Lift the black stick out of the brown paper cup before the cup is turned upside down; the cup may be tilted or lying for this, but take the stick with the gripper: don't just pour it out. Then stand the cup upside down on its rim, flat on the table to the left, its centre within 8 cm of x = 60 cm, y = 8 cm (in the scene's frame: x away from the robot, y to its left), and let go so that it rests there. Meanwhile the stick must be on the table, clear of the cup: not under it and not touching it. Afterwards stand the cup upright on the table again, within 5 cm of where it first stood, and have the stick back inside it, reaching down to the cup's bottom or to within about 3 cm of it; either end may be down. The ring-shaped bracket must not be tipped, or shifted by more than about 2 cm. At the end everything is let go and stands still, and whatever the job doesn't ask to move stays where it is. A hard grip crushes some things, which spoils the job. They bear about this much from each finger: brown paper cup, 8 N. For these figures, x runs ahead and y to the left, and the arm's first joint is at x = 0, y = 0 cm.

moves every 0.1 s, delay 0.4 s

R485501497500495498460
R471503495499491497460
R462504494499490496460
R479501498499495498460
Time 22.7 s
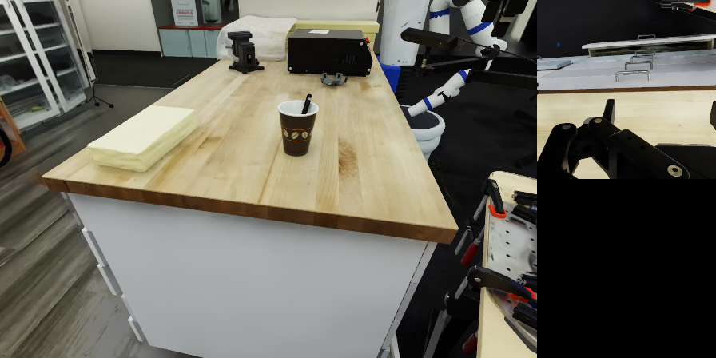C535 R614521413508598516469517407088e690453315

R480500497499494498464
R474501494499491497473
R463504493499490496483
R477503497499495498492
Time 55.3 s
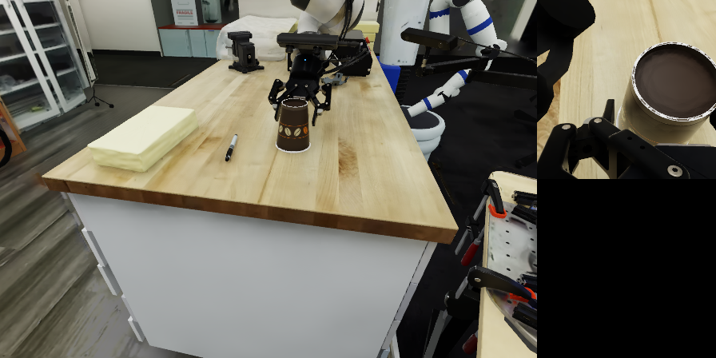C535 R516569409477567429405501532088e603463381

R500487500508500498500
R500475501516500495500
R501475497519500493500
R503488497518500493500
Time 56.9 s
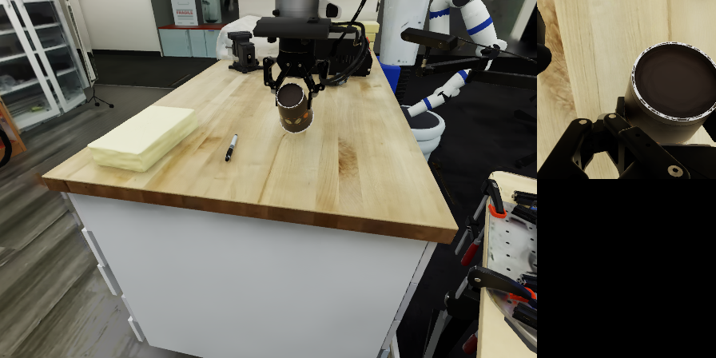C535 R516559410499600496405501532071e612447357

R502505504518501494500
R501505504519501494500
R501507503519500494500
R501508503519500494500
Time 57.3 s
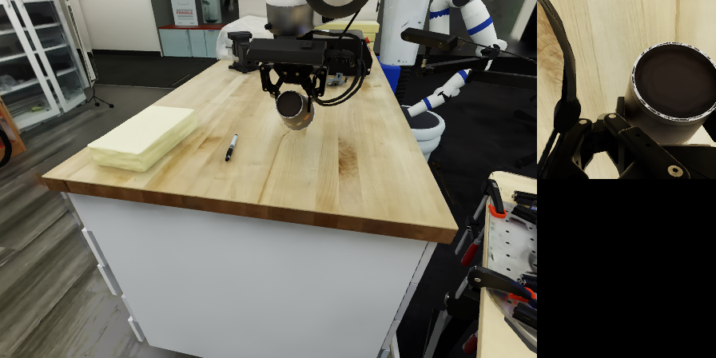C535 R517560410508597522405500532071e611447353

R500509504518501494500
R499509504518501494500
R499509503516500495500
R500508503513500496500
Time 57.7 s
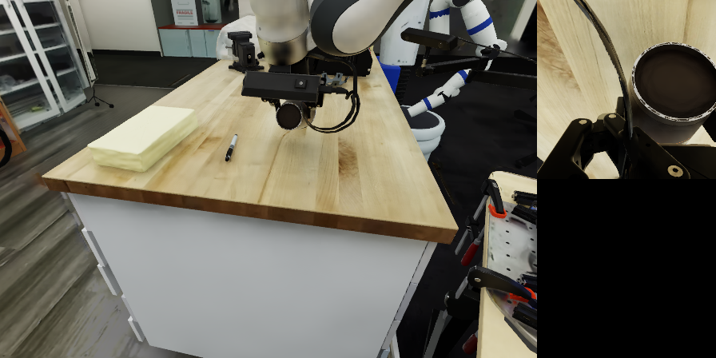C535 R517563411516587547405500532071e607449348

R501503503507501498500
R499502503504501499500
R499503502503500500500
R500506502504500499500
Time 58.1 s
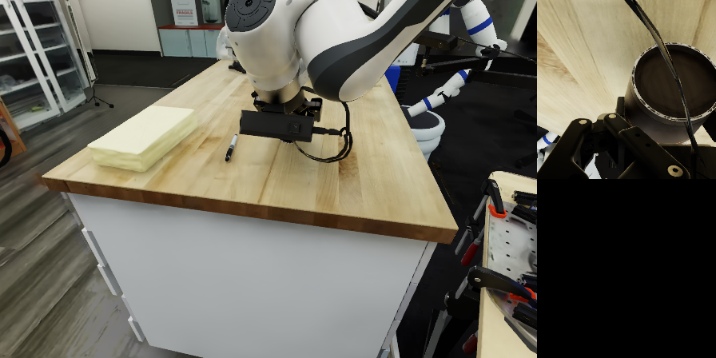C535 R517568411523572566405501532071e599454344

R500506502504500499500
R500504502503500499500
R500503501503500500500
R500501502
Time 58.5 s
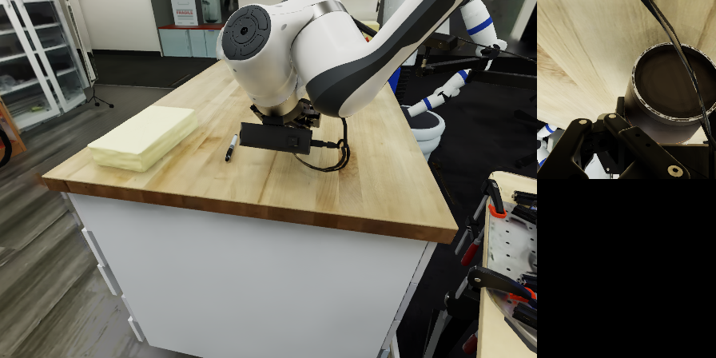C535 R517571412524567570405500532071e596457342

R500499502
R500498502
R499498501
R499498501
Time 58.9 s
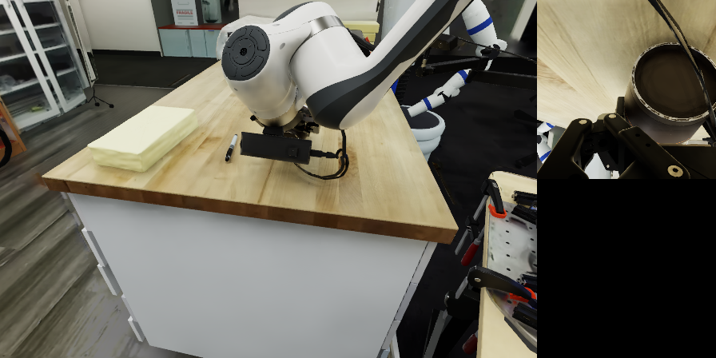C535 R517573412525565572405500532071e594459341

hold
hold
hold
hold
R500500500500500500518
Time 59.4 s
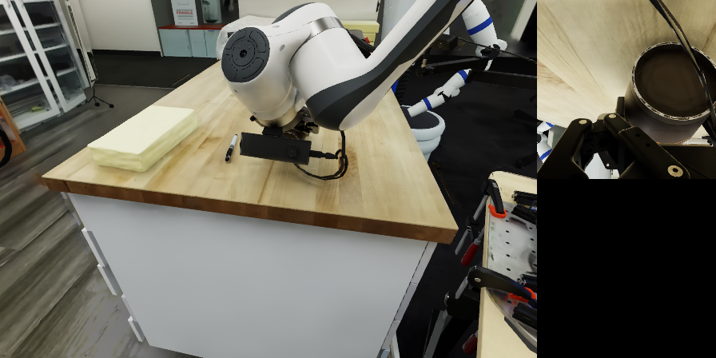C535 R517573412524565572405500532071e594459341

R500500500500500500518
R500500500500500500515
R500500500500500500506
R500501500493500502500
R500502499485500504500
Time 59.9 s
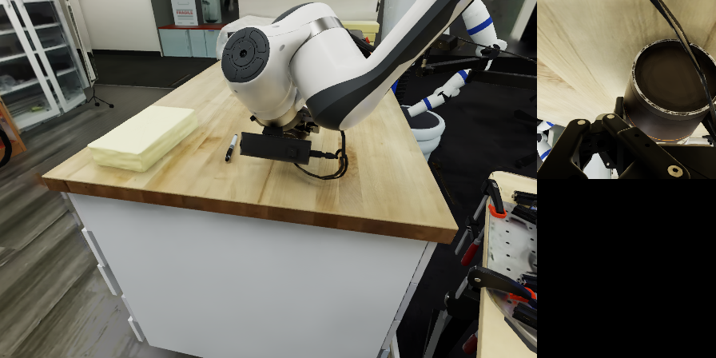C535 R517573412525565572405500532077e594459341

R501501500480500506500
R502500499482500506500
R501503495482499506500
R500503495482499506500
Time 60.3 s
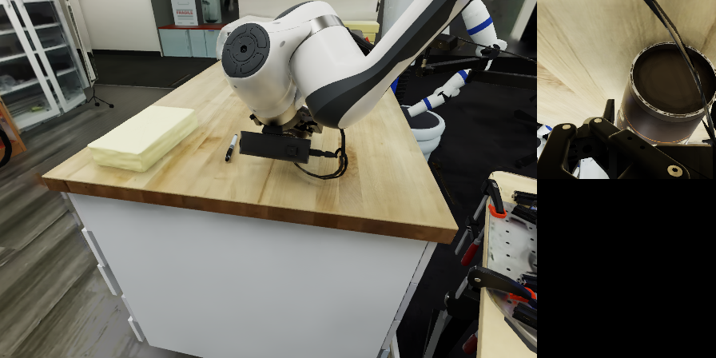C535 R517573412523569568405500532088e595458342

R500501498482500506500
R500502497482500505500
R499502495482500506500
R499501496482500506500
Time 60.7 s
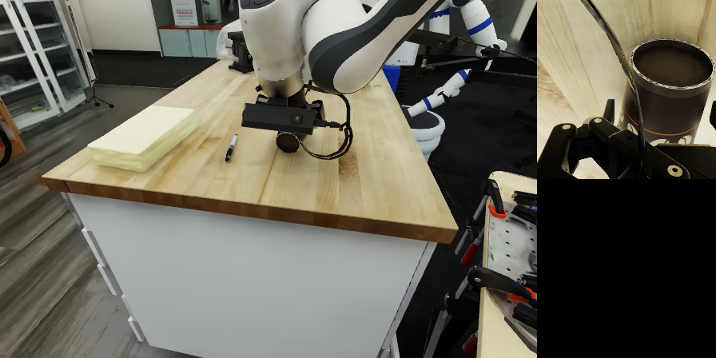C535 R517574412515588545405500532088e602453350

R500500497482499506500
R499500496482499506500
R498500497482499507500
R499499496482500506500
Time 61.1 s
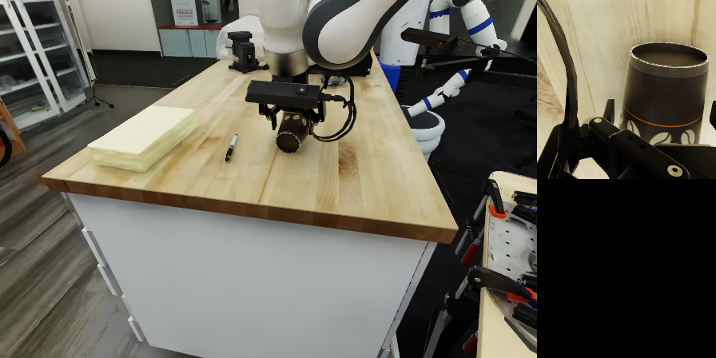C535 R517575411509597524405501533088e605451355

R498499497482500506500
R497500497482499506500
R497500498482499507500
R498500498482500507500
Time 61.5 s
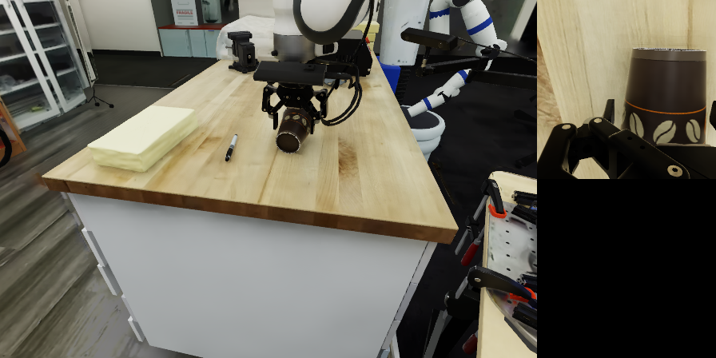C535 R517575410500600498405501532088e607451361

R497498498489500504500
R497499499497499501500
R496499496
R499499498
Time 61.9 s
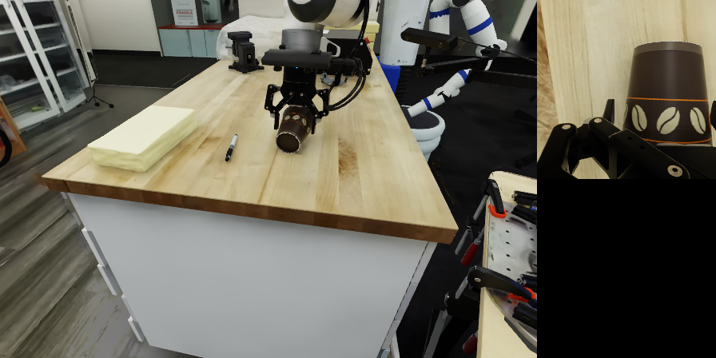C535 R517575410492596473405501532088e607453367

R501499502
hold
hold
hold
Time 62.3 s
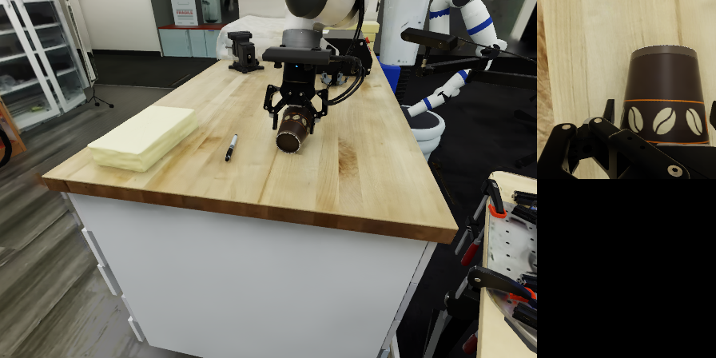C535 R516575409490594467405501531088e607454369

hold
hold
hold
hold
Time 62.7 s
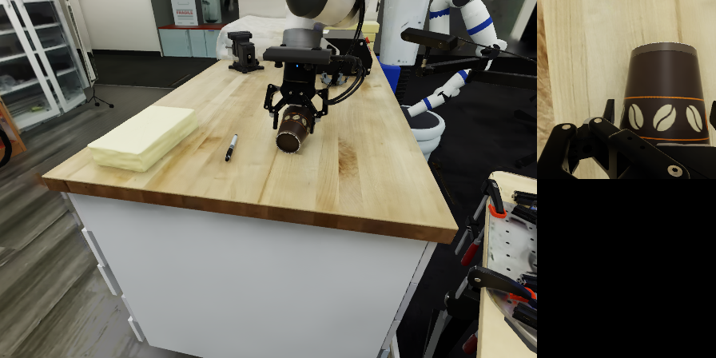C535 R516575409490594467405501531088e607454369

R500500500500500500483
R500500500500500500483
R500500500500500500486
hold
R501486500508500497500
R501471500515500495500
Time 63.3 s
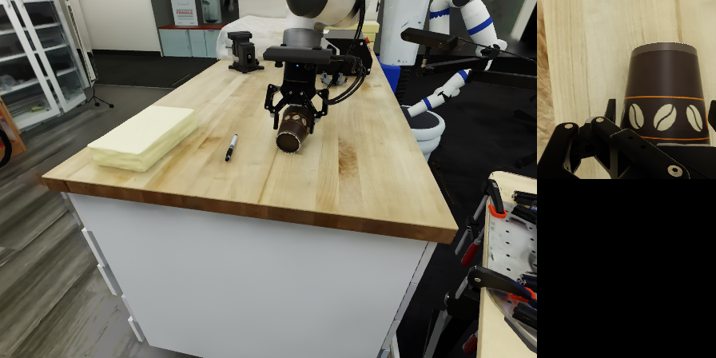C535 R516575409490594467405501531081e607454369

R501471495519501494500
R503486497518501494500
R504498502519500494500
R502494501519500494500
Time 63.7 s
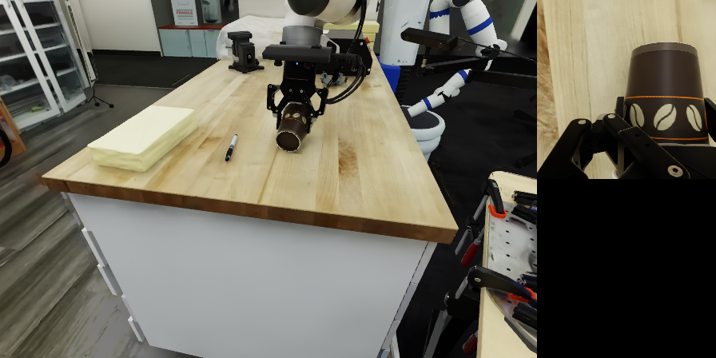C535 R516569410493597478405500531072e609452366

R503490498519501494500
R503493499518501493500
R503497500518501493500
R501495500519501494500
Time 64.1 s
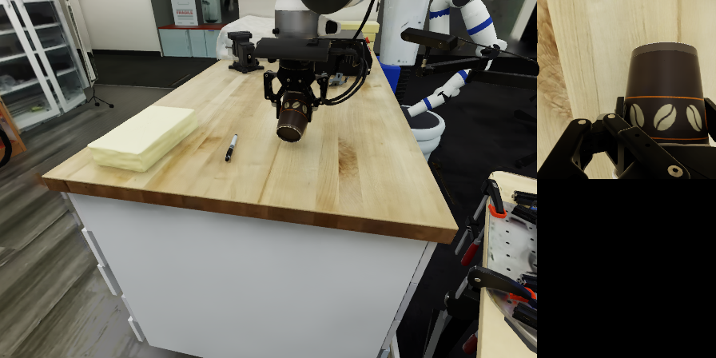C535 R517564408502600505405500531072e612448358

R501497500519500494500
R502499499518500494500
R502500500518501494500
R501499500519501494500
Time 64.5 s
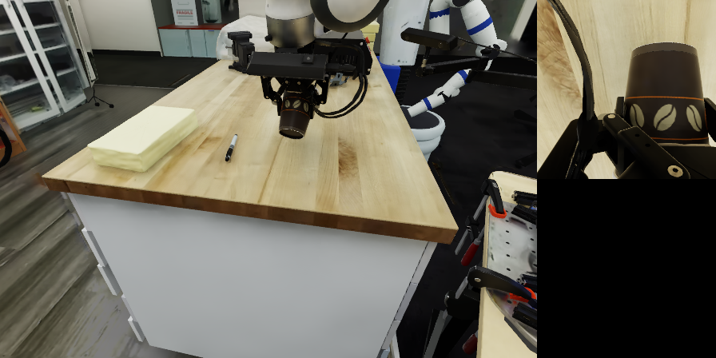C535 R518562408510596528405501532072e612447353

R500500499519500494500
R500502499519500494500
R500504501518501494500
R499505501518501494500
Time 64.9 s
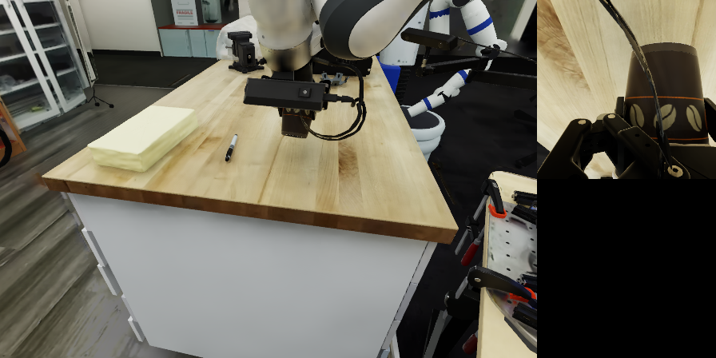C535 R519562407518583552405500532072e608448349

R499506501515501495500
R499506500514500496500
R499505501509500498500
R499505501505500499500
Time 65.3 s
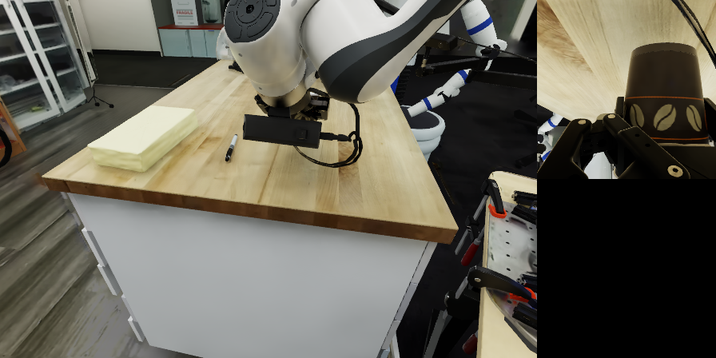C535 R519563406526562574405501532072e600454343

R499504502502501499500
R499504502503501499500
R499507500504500499500
R499505500503500499500
